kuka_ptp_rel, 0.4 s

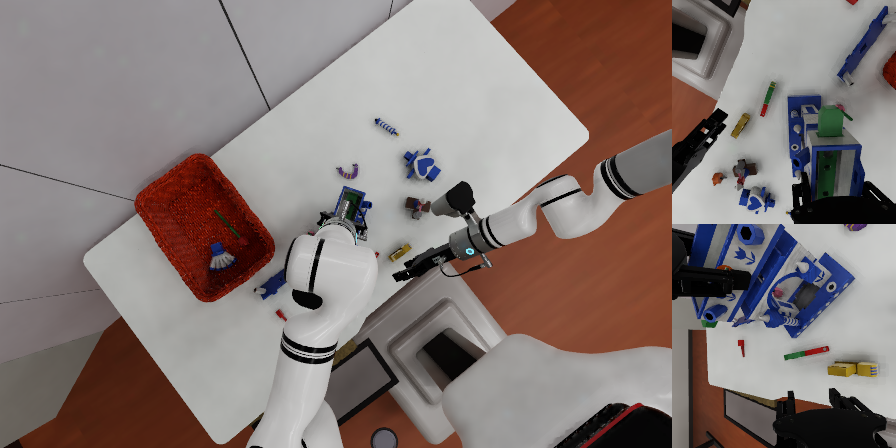R joints 72 76 -16 100 86 14 255, 263 -19 91, 9 67 -74, -2 -74 -67, 47. L joints -72 -96 -67 -61 -68 87 5, 425 27 169, 14 -21 -97, 83 56 0, 46. Camera 381 80 825, 8 -6 -100, -61 -79 0

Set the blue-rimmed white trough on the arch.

R: GRIP(47.1)
L: PTP_REL {A1 0.33, A2 -0.54, A3 0.38, A4 0.43, A5 0.30, A6 -0.69, A7 0.71}
L: GRIP(0.4)
